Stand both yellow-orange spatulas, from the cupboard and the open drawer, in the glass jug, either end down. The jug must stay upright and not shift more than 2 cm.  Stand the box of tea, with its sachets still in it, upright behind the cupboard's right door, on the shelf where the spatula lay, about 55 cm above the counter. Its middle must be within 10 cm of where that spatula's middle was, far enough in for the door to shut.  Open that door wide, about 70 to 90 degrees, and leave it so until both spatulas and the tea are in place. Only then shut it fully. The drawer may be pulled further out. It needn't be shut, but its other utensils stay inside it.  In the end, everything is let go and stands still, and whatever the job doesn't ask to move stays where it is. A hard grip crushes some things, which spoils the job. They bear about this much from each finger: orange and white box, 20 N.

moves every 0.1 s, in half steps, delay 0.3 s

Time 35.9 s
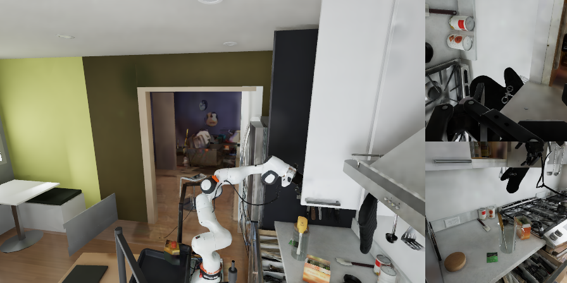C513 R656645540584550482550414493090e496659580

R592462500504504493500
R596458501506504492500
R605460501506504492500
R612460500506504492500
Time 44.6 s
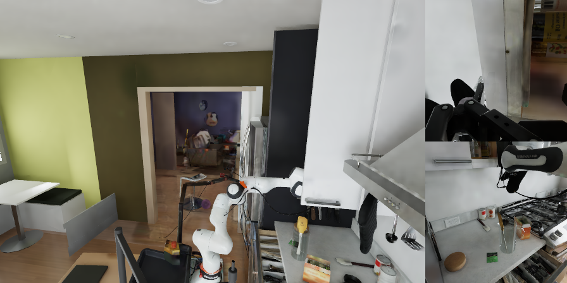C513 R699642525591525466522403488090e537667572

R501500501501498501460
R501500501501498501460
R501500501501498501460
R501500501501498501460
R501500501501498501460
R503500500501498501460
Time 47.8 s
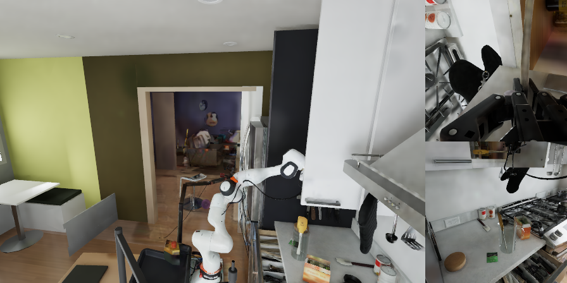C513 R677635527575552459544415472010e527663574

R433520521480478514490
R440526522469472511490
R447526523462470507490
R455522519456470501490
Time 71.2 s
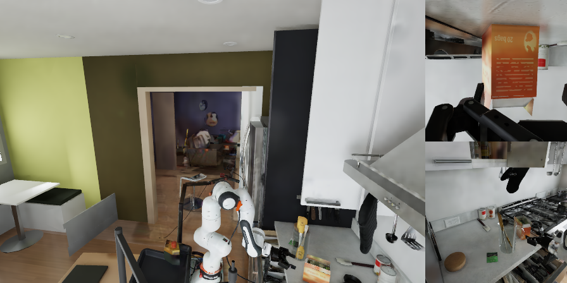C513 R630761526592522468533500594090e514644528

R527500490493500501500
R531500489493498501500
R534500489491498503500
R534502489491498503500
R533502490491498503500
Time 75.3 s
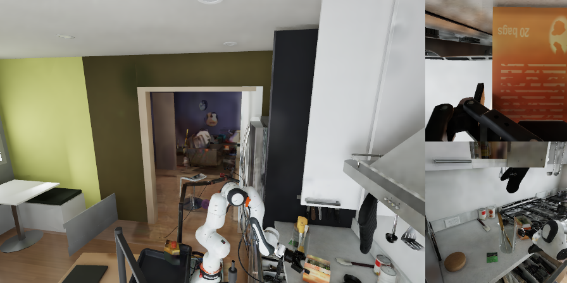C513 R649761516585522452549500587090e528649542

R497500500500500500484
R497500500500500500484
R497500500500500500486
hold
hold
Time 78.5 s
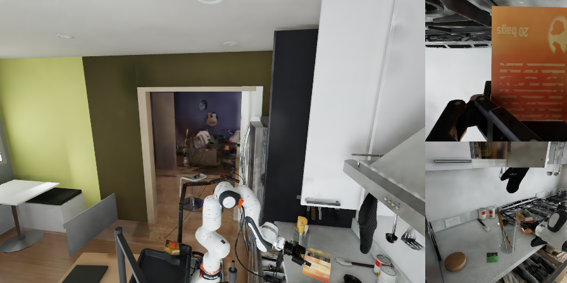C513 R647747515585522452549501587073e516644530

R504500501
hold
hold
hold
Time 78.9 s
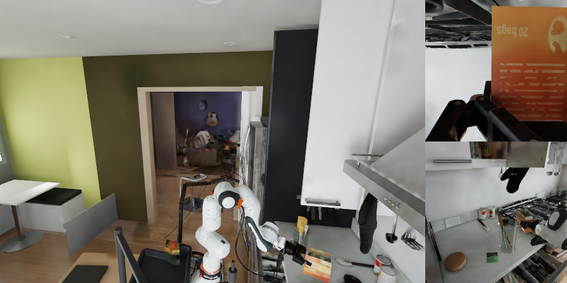C513 R647746515585522452549500587073e515644529

R500476500
R500450500
R496414501
R489386503
R477364511
R469350519
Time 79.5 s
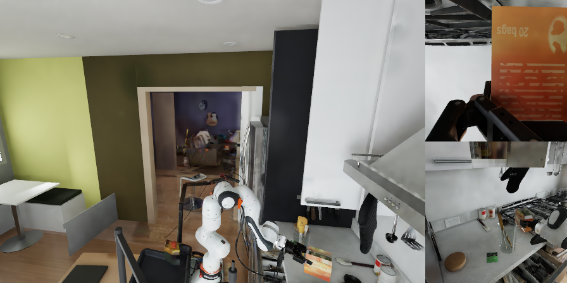C513 R648743515585522452549501587073e513644528

R466348536504498499500
R466352551
R470364569501496499500
R475374580501496499500
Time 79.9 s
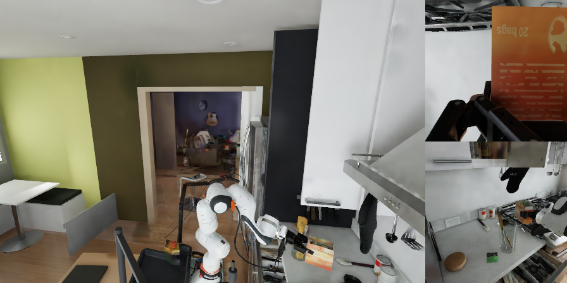C513 R648724516585521452549501587073e502643518

R483388595500494500500
R490398605499496499500
R497400606499496499500
R505398605499496499500
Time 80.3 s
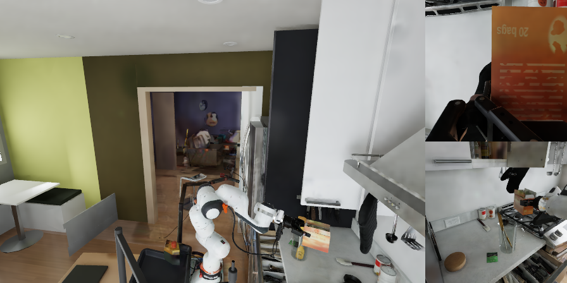C513 R645702526587521455546500589073e491644510

R513390591497496497500
R520382578497496497500
R529376561497496497500
R535372550497494500500
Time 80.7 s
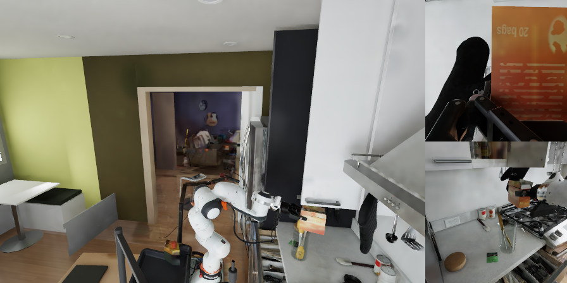C513 R645686542590520460541499591073e488644509

R543370541497492500500
R549372539499490501500
R555374536499490501500
R560376536499490501500
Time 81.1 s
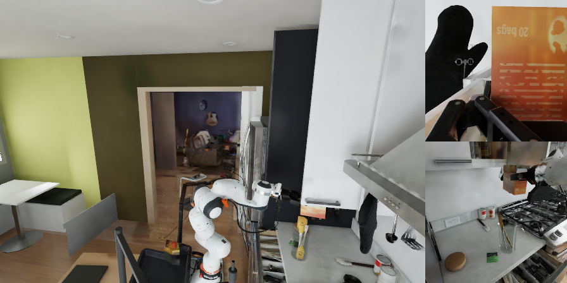C513 R648665550592517464537499593073e489644509

R565376537499488501500
R567376540500488500500
R584384535500490500500
R602392529499492499500
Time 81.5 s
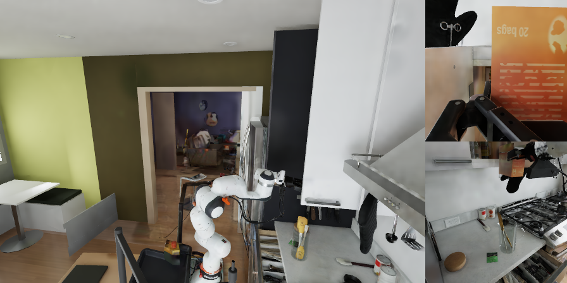C513 R653643551594515469532500595073e492644510

R599426527
R587456526
R570482529
R556496532
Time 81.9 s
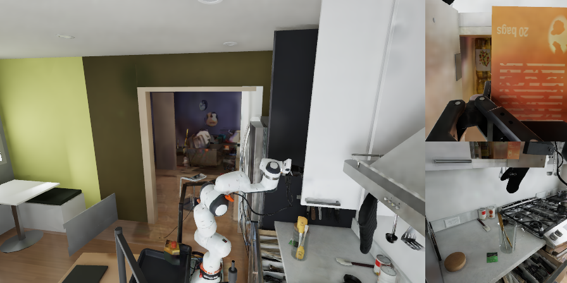C513 R661624551596515474526499597073e499643515

R545500529
R538502527
R535504524
R534506526
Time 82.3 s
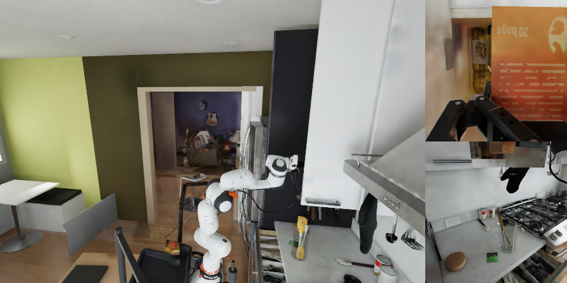C513 R670618551596513474526500597073e506642521

R534508526
R527510527
R522514529
R518516530
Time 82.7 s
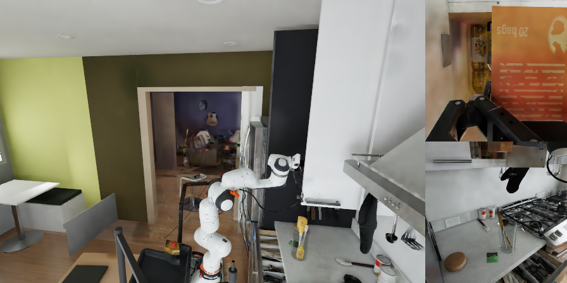C513 R673616550596513474526500597073e508643524

R515518530
R515518530
R514518528
R514516526
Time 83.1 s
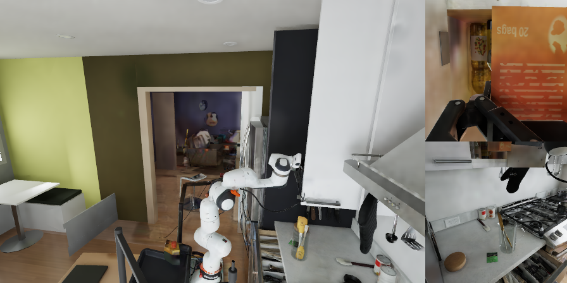C513 R674615550596513474526500596073e510643525

R508512517
R504504507
hold
R497498494
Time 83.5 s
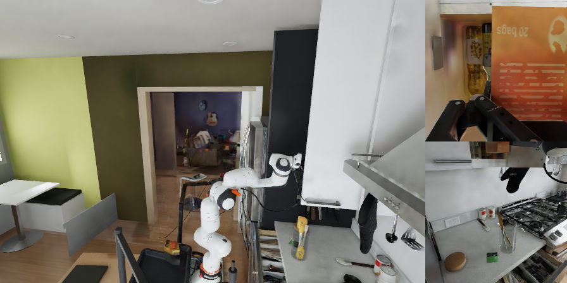C513 R675617554596514475526500597073e511643527

R497498494
R497502497
R497502500
R497502500
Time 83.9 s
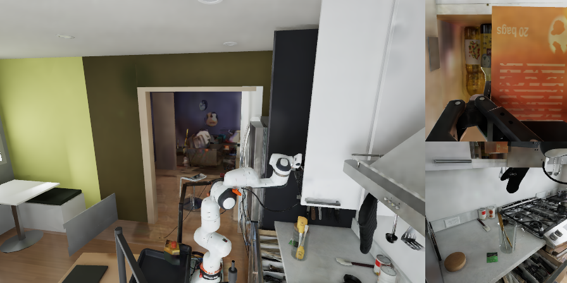C513 R676617554596514474526500597073e512643528

R497502500
R497502500
R497502500
R497502500
R497502500
R521504493500498500500
R547504488
R574504481499496499500
R596500478496496496500
R611494479492496494500
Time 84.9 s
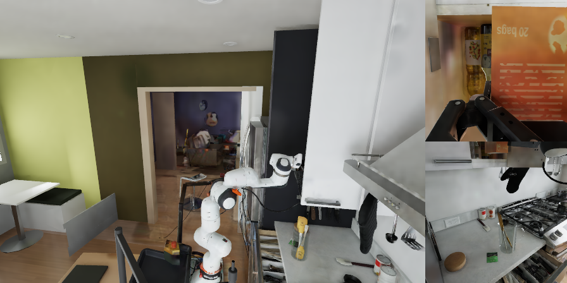C513 R677618554596515475525499597073e512643528

R618490480490498493500
R619490481489498491500
R619490484490500490500
R612492486489500491500
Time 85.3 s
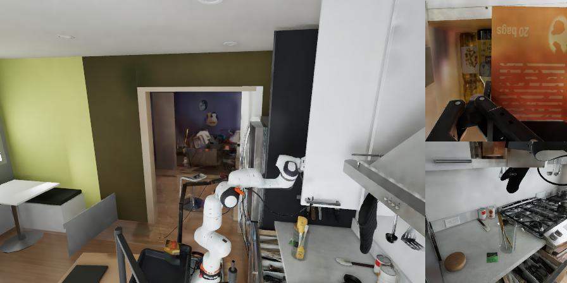C513 R687620550596517479522496598073e519645534

R606494488490500493500
R595496491490500493500
R585496490493500493500
R564496494494500494500
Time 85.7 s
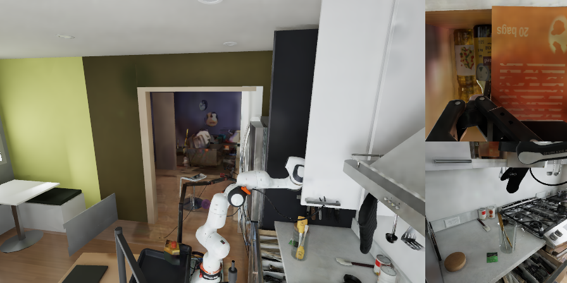C513 R701620546597515480521497598073e532651541

R557496492493500496500
R551498492494500497500
R543500492
R541506491
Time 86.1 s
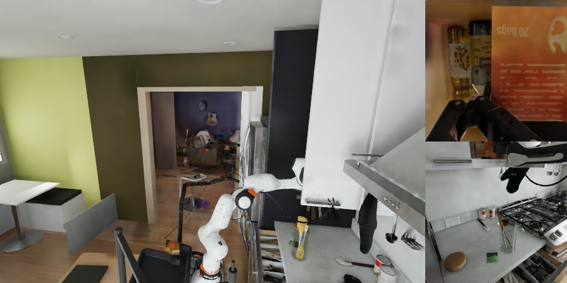C513 R710620545597513481520498598073e543658543

R538510491
R535512490
R531512492
R526516492497502506500
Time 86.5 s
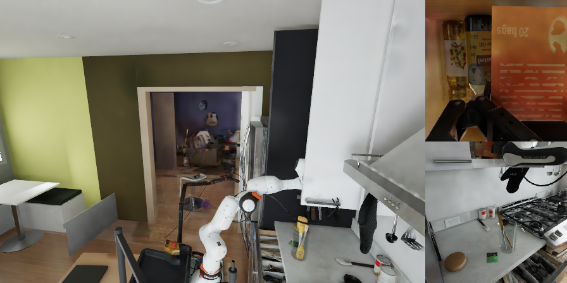C513 R715619545598511481519499598073e549663542

R521520493499502507500
R517524492498502510500
R514524492498502510500
R513522490499502507500
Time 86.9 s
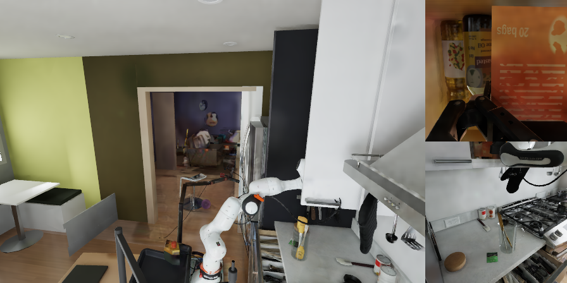C513 R717619545597512481519499598073e553666541

R511518492
R510516490
R510516490
R510516490
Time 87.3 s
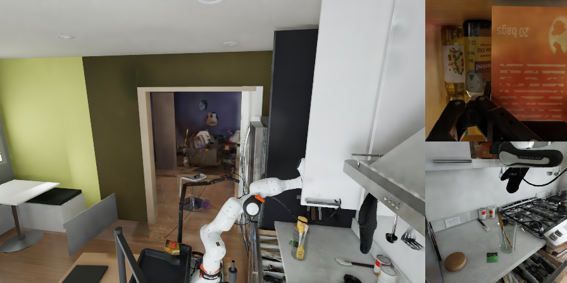C513 R718620545597515481520499598073e554668541

R510516490
R510512490
R507508493
R504504493
R501500496
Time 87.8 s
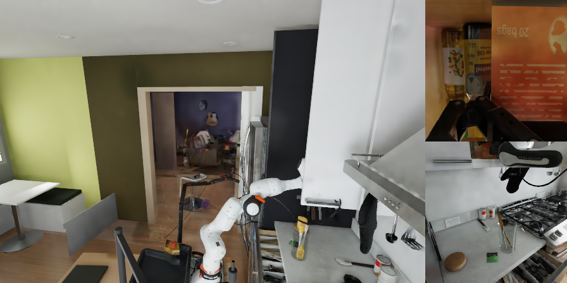C513 R718622545597515480520499598073e555668541

hold
hold
hold
hold
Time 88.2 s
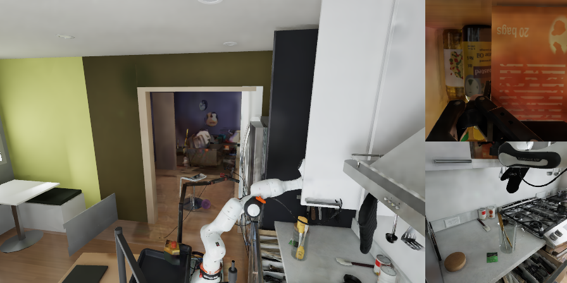C513 R719622544597516480520500598073e556669541

R499500501500500500516
R499500501500500500516
R499500501500500500514
R499500501500500500505
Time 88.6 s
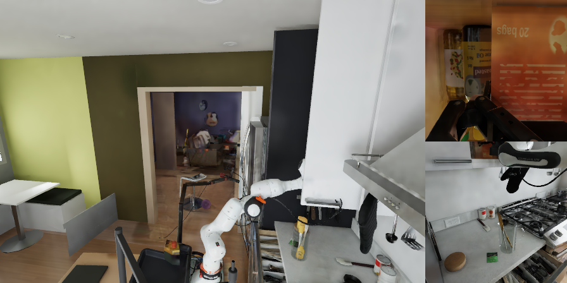C513 R719622544597516480520500598074e556669541

R487500504
R476500507
R463502508
R453502509
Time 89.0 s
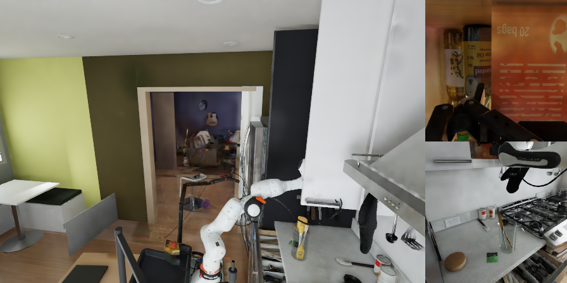C513 R719622543597516480521500598089e556669541

R446504508
R441508505
R421512508507498501500
R405516512507498501500
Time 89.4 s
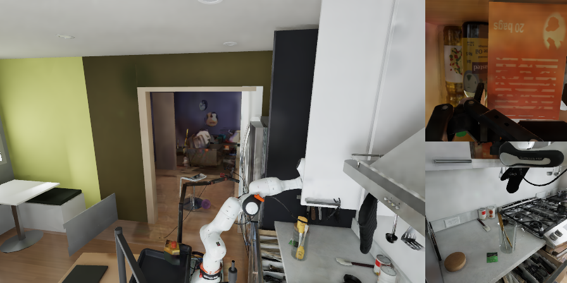C513 R716621545597515479521502598089e552666542

R412520510508498503500
R404526513508496503500
R397530514508494503500
R388532517508494503500
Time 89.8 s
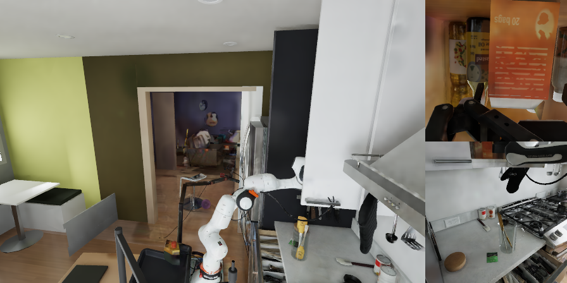C513 R709619547596514478522503597089e543658543

R407534513510494504500
R404538513510494507500
R399538512510494507500
R390538516508496506500
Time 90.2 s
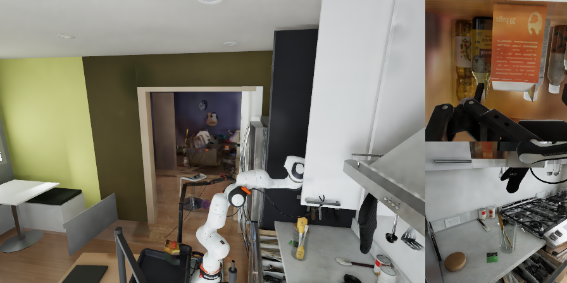C513 R697617549597512477523504597089e530650540

R407534513508494506500
R399536514510494507500
R395538513508492509500
R387540513507492510500
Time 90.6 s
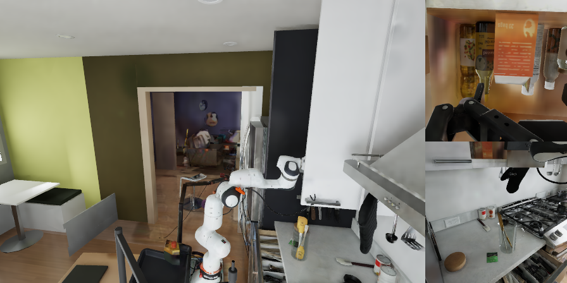C513 R685618551597513478522503597089e518645533

R405536512507492507500
R402538509508492509500
R398542507507492510500
R390544507506492511500
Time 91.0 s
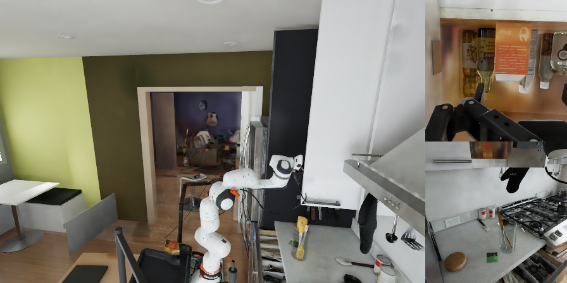C513 R674619552596517479520503598089e508643525

R407538505504492510500
R402538503503490511500
R398540502501490510500
R391544503501490513500
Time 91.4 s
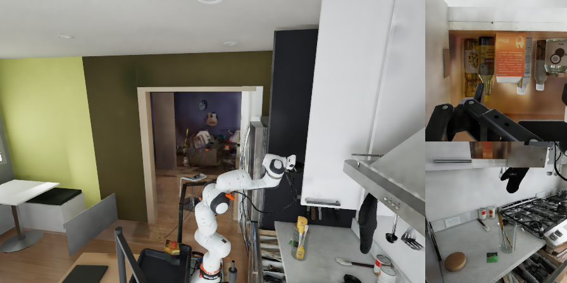C513 R662621553596521482518501598089e499643516

R409540505501490510500
R405540503503490511500
R402544503503490514500
R394546503504488516500
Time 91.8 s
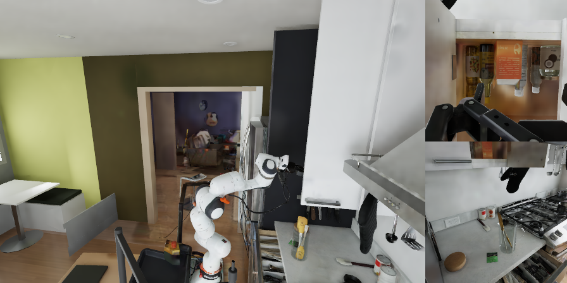C513 R650623553596525485516501599089e491644508

R412540505503490511500
R412540491503484511500
R414544475501480513500
R406548464503474514500
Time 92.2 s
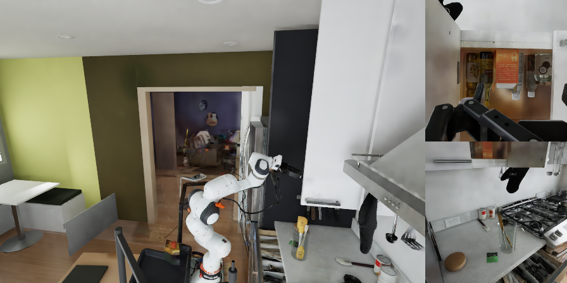C513 R638625553595530488513501599089e483648500

R424542471503478511500
R440542456504472510500
R460544442504468510500
R470544429504462510500
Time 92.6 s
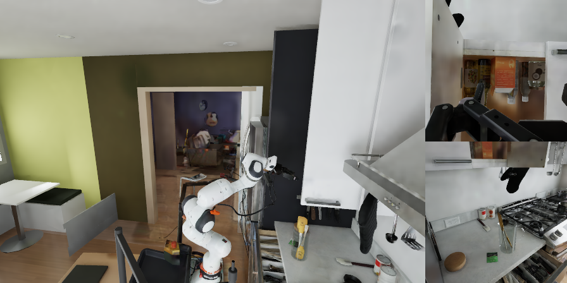C513 R627626549594534494506502600089e477653491

R480540422503458509500
R485538422503456506500
R491536425504454504500
R494536428504454504500
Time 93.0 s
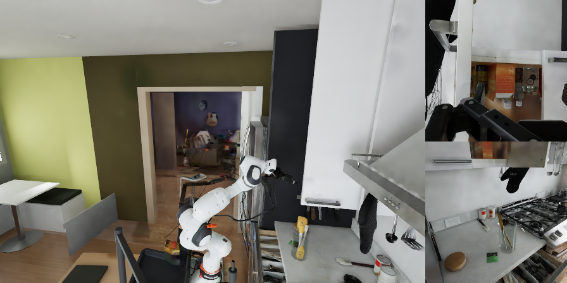C513 R621628538592538505494502600089e474663479

R495534429504454504500
R498528429504454504500
R506524429504454504500
R515522429504454504500
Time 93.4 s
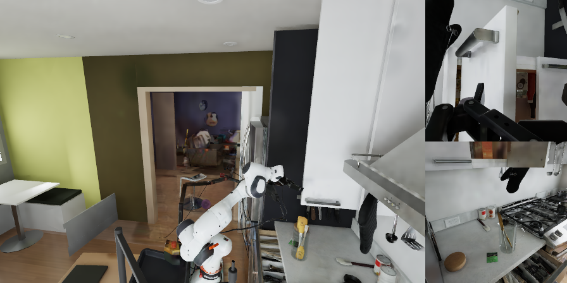C513 R620631524589540521476502597089e476676466

R522520431504456504500
R550516451503466503500
R571514472503476503500
R584512494503484503500
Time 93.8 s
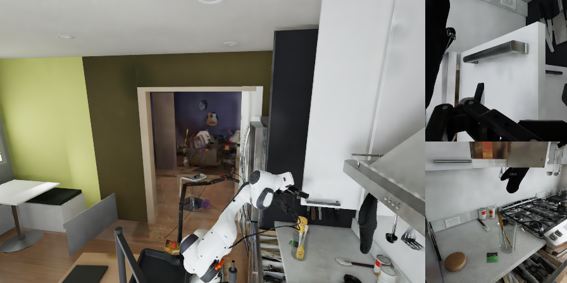C513 R619633510582542539457502590089e483688456

R581510505501488504500
R572508508501492504500
R562508506
R555508505
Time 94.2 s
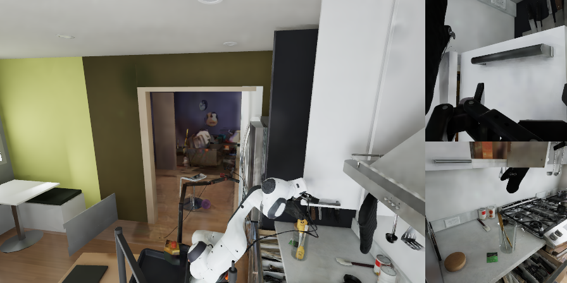C513 R627634502577541549446501584089e493693453

R548508506496502504500
R545510506496504504500
R544510508496504504500
R544512508496504504500
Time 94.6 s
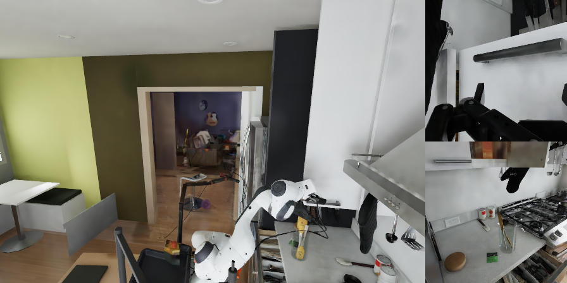C513 R633634502575540553443499582089e500693453

R544512508496504504500
R541512508497504503500
R535510507497504503500
R530510507
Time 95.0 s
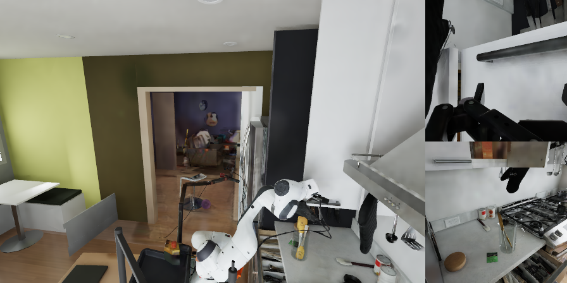C513 R636634502575540553443499582089e502692454

R527510507497504503500
R524512507497504503500
R524512507497504503500
R521510507
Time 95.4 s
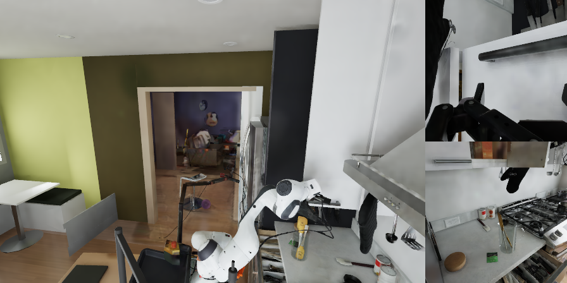C513 R638634502575541553443499582089e504691454

R517504506
R510500502
R504496499
R500496497
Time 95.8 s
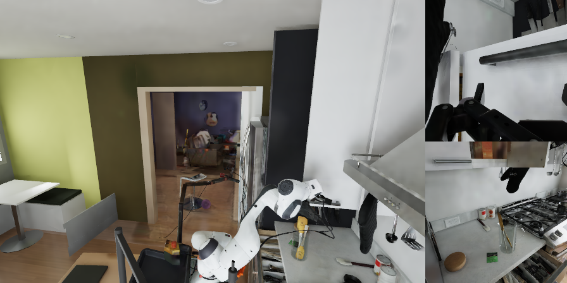C513 R640635503574542552443499582089e505690454

hold
hold
hold
hold
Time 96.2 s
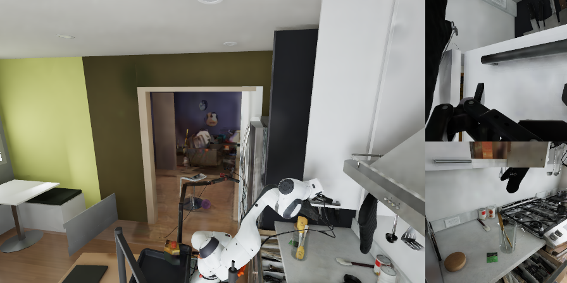C513 R641635503575542551443500583089e505689455

R497504500
R497504500
R497504500
R497504500
